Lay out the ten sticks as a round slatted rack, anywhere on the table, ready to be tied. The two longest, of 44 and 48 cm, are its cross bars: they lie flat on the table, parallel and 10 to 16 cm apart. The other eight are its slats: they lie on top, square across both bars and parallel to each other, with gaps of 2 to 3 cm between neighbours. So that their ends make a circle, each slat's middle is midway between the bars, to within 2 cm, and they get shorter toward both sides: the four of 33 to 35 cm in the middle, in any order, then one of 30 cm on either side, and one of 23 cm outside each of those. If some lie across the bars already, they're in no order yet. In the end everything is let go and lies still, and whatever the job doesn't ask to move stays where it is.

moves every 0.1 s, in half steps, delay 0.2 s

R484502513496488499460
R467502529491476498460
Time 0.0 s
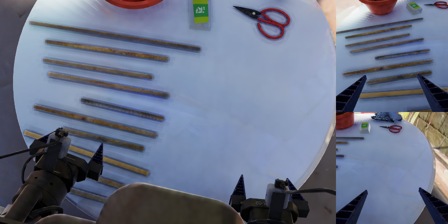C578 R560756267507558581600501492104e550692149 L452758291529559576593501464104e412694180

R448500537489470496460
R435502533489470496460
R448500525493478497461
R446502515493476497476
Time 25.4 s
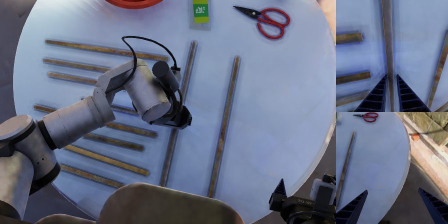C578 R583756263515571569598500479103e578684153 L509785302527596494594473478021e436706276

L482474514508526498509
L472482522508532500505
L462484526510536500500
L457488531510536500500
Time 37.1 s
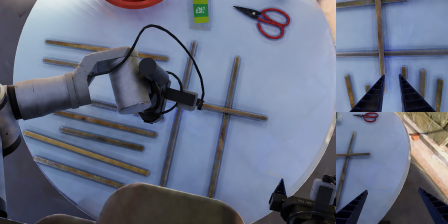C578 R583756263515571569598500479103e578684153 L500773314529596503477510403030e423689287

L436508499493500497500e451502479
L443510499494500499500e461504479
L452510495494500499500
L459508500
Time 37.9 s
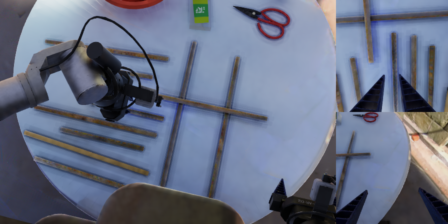C578 R583756263515571569598500479103e578684153 L479776313531595495476503403030e408688282

L485508499
L488506500498500500500
L490506500
L490504500
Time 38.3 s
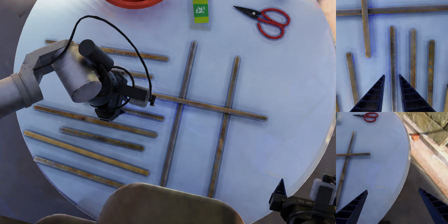C578 R583756263515571569598500479103e578684153 L476778313532595494477502403030e406688281

L492504500498500498500
L492504500
L496504501
L498502500
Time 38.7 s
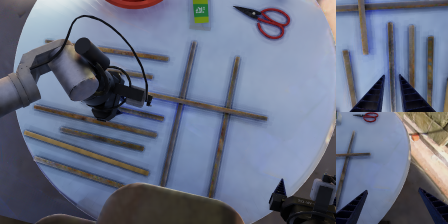C578 R583756263515571569598500479103e578684153 L474779313532594492476500403030e406688281

Le501492506
Le501492506
hold
hold
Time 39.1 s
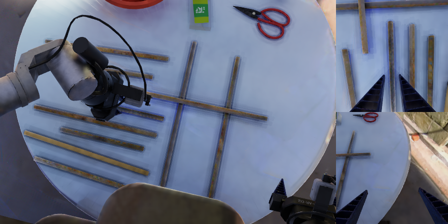C578 R583756263515571569598500479103e578684153 L473779313532594492476500403030e405687281

hold
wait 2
L502518500
L502536498
L499536496
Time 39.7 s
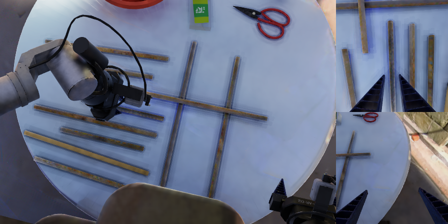C578 R583756263515571569598500479103e578684153 L473780314532594493476500403030e406687281

L495526497
L498514500500500500492
L500508498500500500491
L500504498500500500474
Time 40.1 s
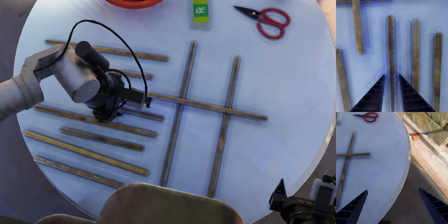C578 R583756263515571569598500479103e578684153 L473785313532594493476500403028e407690281

L500502498500500500478
L500502498500500500490
L500502498500500500490
L500502498500500500490e501494506
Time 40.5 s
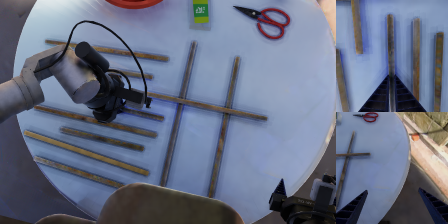C578 R583756263515571569598500479103e578684153 L473786313532594493477500403012e407689281

L500464498e488474511
L500426498
L505442503
L506480501
hold
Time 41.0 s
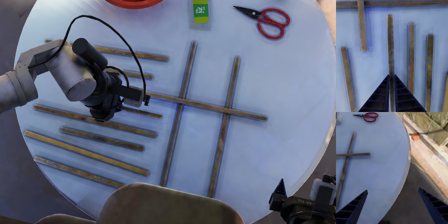C578 R583756263515571569598500479103e578684153 L473778313532594493477500403012e405685282

hold
hold
L526490509506500499490
L555482518514500497490
L552482514511502496490
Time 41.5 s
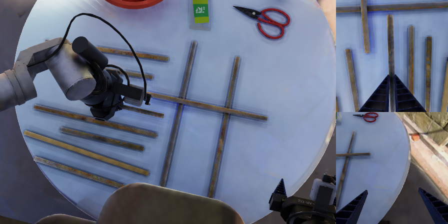C578 R583756263515571569598500479103e578684153 L474776314532594494477501403012e405684282

L550488514510502498490
L560492523514500497490
L572490522515502495490
L544494514510500498490
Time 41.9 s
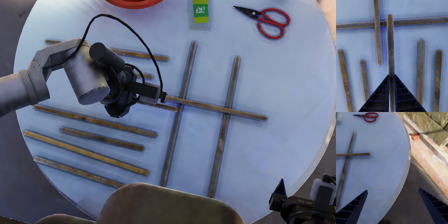C578 R583756263515571569598500479103e578684153 L485774317534594502477510403012e409685284

L548496515510500498490
L560498523512500498490
L572496522513500495490
L544498518510500498490
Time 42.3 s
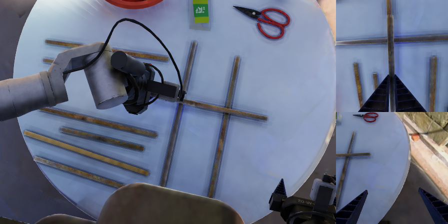C578 R583756263515571569598500479103e578684153 L496773321536593510478519404012e416688286

L546502515510502498490
L558504525514500497490e548524496
L572502522513500495490e556526495
L546502513507498496490
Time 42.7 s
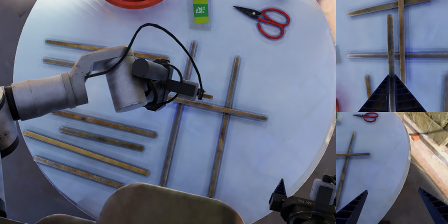C578 R583756263515571569598500479103e578684153 L507773325537591518478527406012e425690287

L544504518510498498490
L558508525514500497490
L567510521514502497490
L542508516510498498490
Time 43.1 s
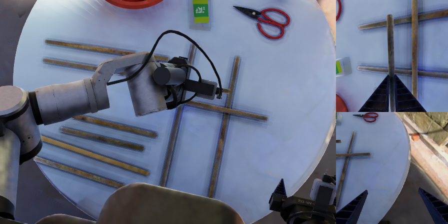C578 R583756263515571569598500479103e578684153 L519774329539588525479535409012e434694286

L533510514510498498490
L531514514510500498490
L533514510510500498490
L524512509508500498490
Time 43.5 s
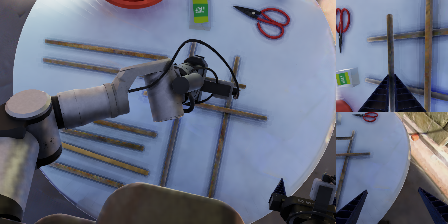C578 R583756263515571569598500479103e578684153 L528776332541585532480543412012e443696285

L513514504
L503516504
L498516502
L500514500
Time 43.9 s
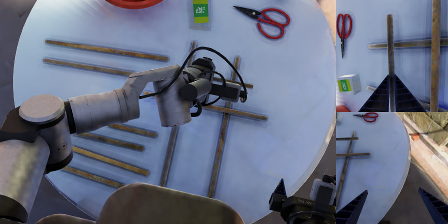C578 R583756263515571569598500479103e578684153 L532779333542583536481547414012e448698283

L500512500
L500510500
L500512500
L500508500
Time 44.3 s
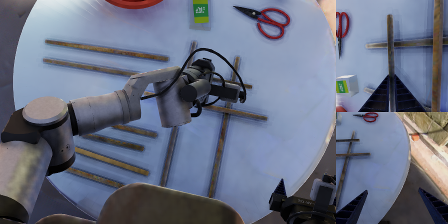C578 R583756263515571569598500479103e578684153 L532781334542583536481547414012e449698282

L500504498500500502514
L500504500502500502511
L502502500500500500508
Le501492506
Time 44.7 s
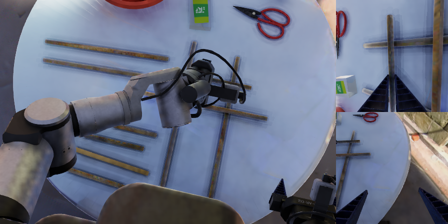C578 R583756263515571569598500479103e578684153 L532783334542584536481547414017e450699282

Le499492506
hold
hold
hold
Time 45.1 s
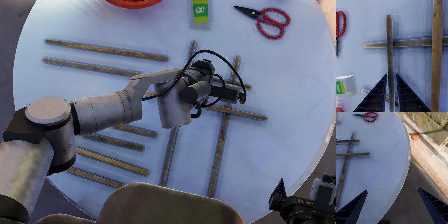C578 R583756263515571569598500479103e578684153 L532783333542584536481547414021e450698282

hold
hold
hold
hold
L496478489
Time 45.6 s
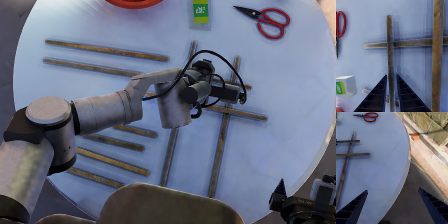C578 R583756263515571569598500479103e578684153 L532783333542584536481547414021e450698282

L494456479
L476460484498502500500
L457474499492500502500
L435486509491498506500
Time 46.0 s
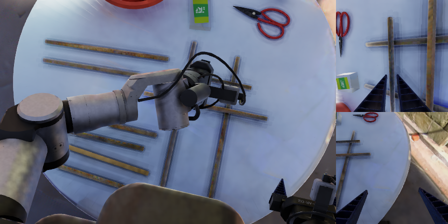C578 R583756263515571569598500479103e578684153 L531778331541584536481546413021e445697284

L435486509493498504500
L438488506495498503500
L436494505493498504500
L434494505493498504500
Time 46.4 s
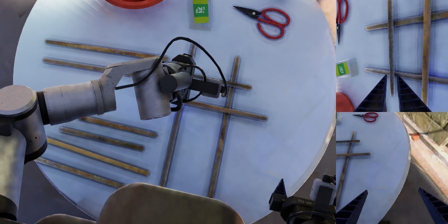C578 R583756263515571569598500479103e578684153 L518775333538587531481541411021e435693287

L433496510493498504500
L434496507493500504500
L433498510493498504500
L435498509493498504500
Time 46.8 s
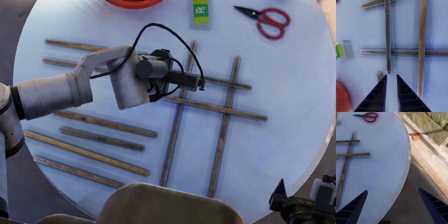C578 R583756263515571569598500479103e578684153 L503774334535590527481535408021e425690287

L435500509493498504500
L433500510493498504500e463496489
L435502509493498504500e467498488
L432504508493496504500
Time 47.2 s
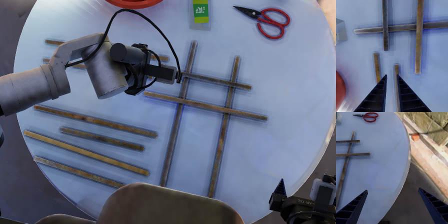C578 R583756263515571569598500479103e578684153 L489774336532592522481529406021e417687287

L429506510493496504500
L431508510493496504500
L433508511493496504500
L440508508493498504500
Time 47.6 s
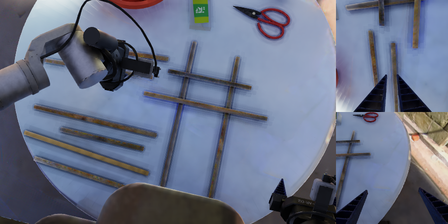C578 R583756263515571569598500479103e578684153 L475775338529594517482523404021e410685285

L447508509495498503500
L458508506496498503500
L472506504
L480506502496498501500
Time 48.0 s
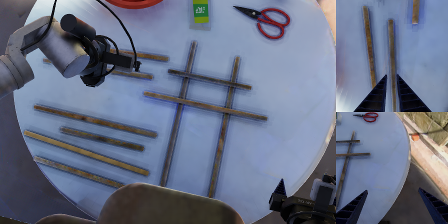C578 R583756263515571569598500479103e578684153 L464776340527595513482519403021e407683284

L482508502e501490506
L482506504496498503500e502488508
L482506504
L488504502
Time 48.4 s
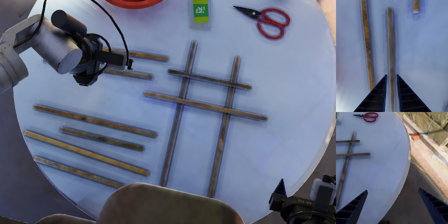C578 R583756263515571569598500479103e578684153 L459777340526596512484516403021e406682284

L491506498
L489506498498500500500
L488506500
L490504502498500500500
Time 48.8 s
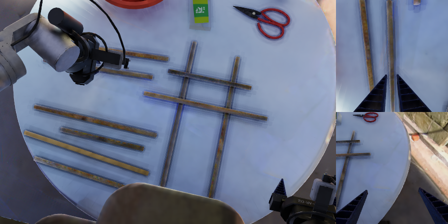C578 R583756263515571569598500479103e578684153 L457778341525596511483515403021e406682285

Le503492505
Le503492505
hold
hold
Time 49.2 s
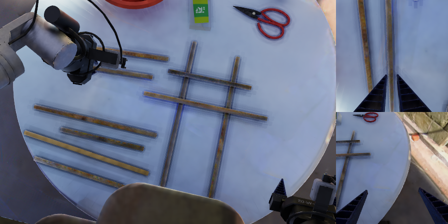C578 R583756263515571569598500479103e578684153 L456779341525596510483514402021e407681285

hold
L500504500
L500508502
L502512502
L500512502
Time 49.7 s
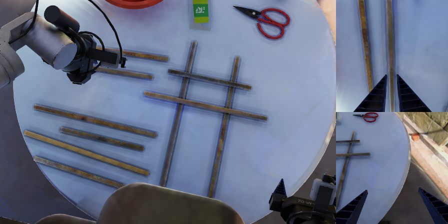C578 R583756263515571569598500479103e578684153 L455779341525596510484514402021e407681285

L500512502
L500510500
L502510500
L502512500e509496506
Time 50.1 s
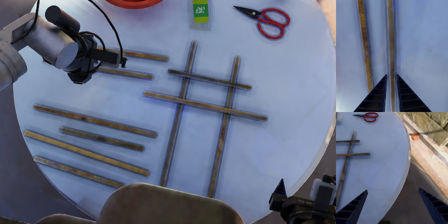C578 R583756263515571569598500479103e578684153 L455781342525596510483514402021e408682286

L502512498e509496506
L498508500
L500508502
L504510501
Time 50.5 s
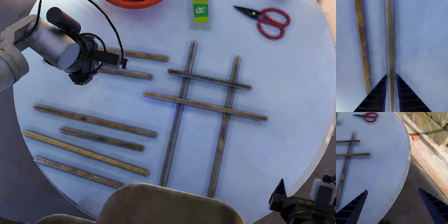C578 R583756263515571569598500479103e578684153 L455783342525596510484514402021e410682286

L502512500
L502508500
L500506500
L502504502
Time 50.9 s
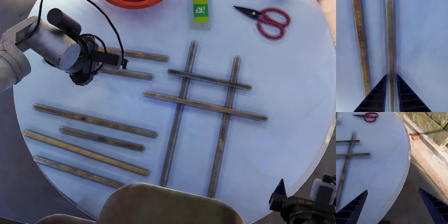C578 R583756263515571569598500479103e578684153 L455785342525596510484514402021e411683286

L500504502
L500504502
L500500500
L500500500
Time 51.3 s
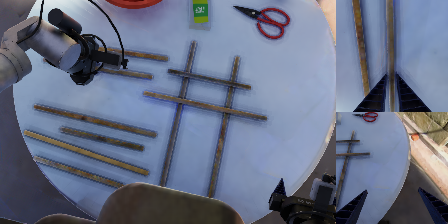C578 R583756263515571569598500479103e578684153 L456786342525596510484515402021e412682287

hold
hold
L500500500500500500494
L500502500500500500494
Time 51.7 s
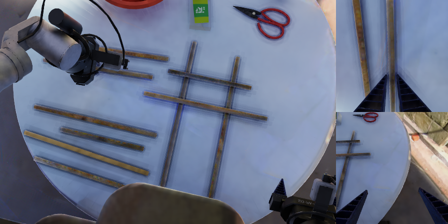C578 R583756263515571569598500479103e578684153 L456786342525596510484515402021e412681288

L500502500500500500481
L502500500500500500484
L502500500500500500490
L502500500500500500490
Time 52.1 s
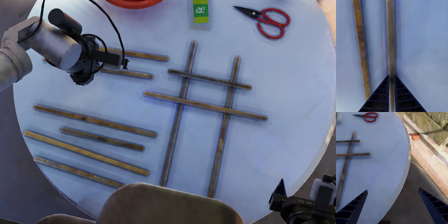C578 R583756263515571569598500479103e578684153 L456786343525596510484515402011e412680288

L502500500500500500490
L502462500
L500424500
L501442506
L504482501
hold
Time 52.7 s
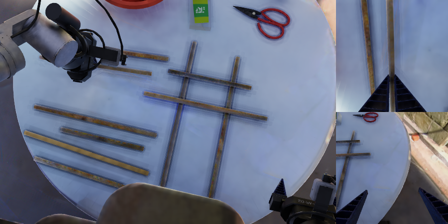C578 R583756263515571569598500479103e578684153 L456778343524596510484514402011e409676288

hold
hold
L525492493502500500490
L554482487504502499490
L574482483505504497490
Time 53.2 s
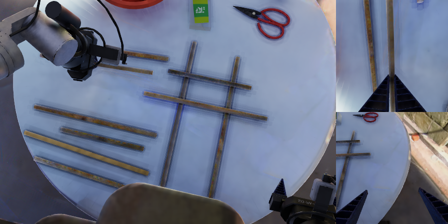C578 R583756263515571569598500479103e578684153 L457776342524596511484515402011e408675289

L574488483506504499490
L568492482506504499490
L570492482506504499490
L568494482
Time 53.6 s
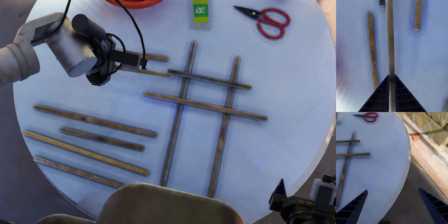C578 R583756263515571569598500479103e578684153 L470774339525596514484519403011e411674290

L568494482504502497490
L566496485506502499490
L570500482506504499490
L570498482
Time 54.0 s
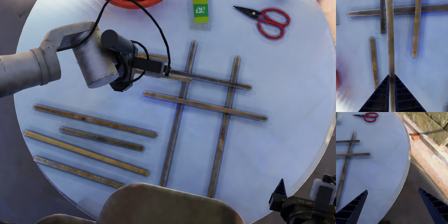C578 R583756263515571569598500479103e578684153 L483773336526595517483522404011e418676292

L564500485504502499490
L567500487506502499490e545524499
L564502485e542524498
L564504485504500499490
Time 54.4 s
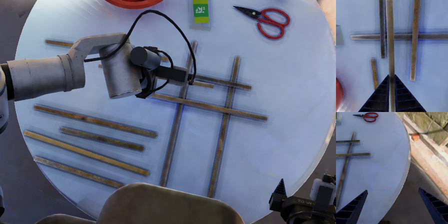C578 R583756263515571569598500479103e578684153 L498773333527594520481526405011e426679293

L565504487506500499490
L564506485506502499490
L562508485
L565510487504502501490
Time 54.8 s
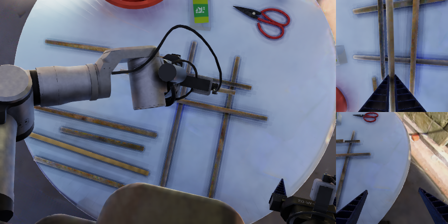C578 R583756263515571569598500479103e578684153 L512774329529593523481529406011e436683293

L561510490506502501490
L531508494
L524510495
L526512499504500499490
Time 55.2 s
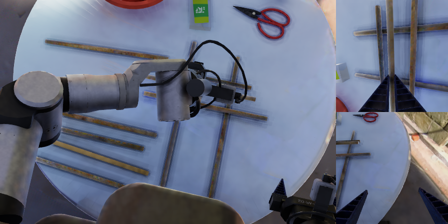C578 R583756263515571569598500479103e578684153 L524776326529592525479532408011e448685291

L531512494
L518510498
L508512498
L500514502
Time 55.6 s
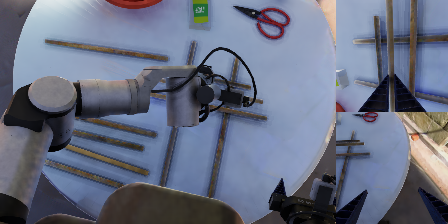C578 R583756263515571569598500479103e578684153 L529778325529592527479534408011e452687289

L498516500
L500514500
L500514500
L500512502
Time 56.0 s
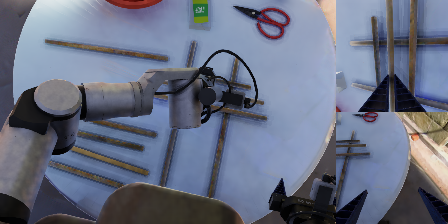C578 R583756263515571569598500479103e578684153 L530780325529592527479534408011e454688288

L498512502
L498508500
L498506498502500500514
L500504500502500500511
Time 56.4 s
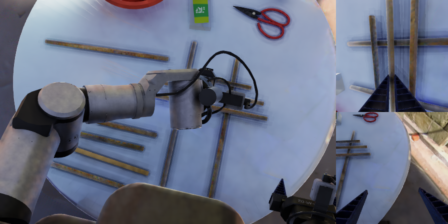C578 R583756263515571569598500479103e578684153 L530782325529592527479534408011e455689287

L500502498500500500508
hold
hold
hold
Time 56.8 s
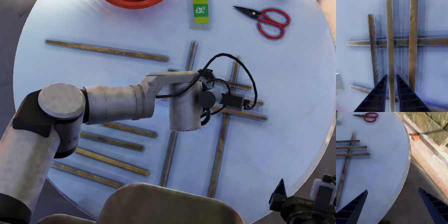C578 R583756263515571569598500479103e578684153 L530783325529591528479535408021e454689287

L498478492
L496454482
L480456500
L461470518498500502500
L440484528
L443484530500498500500
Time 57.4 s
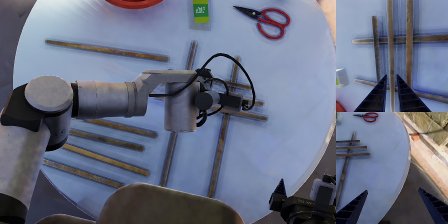C578 R583756263515571569598500479103e578684153 L526777324529592527480534408021e449687290

L442488526498498502500
L444492524
L440494528498498500500
L438496529498496502500
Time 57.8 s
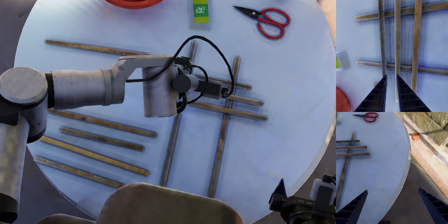C578 R583756263515571569598500479103e578684153 L514774330526593527480533408021e440683293

L442496528
L440496526498498500500e456498495
L438498527498496502500e458500494
L440500526
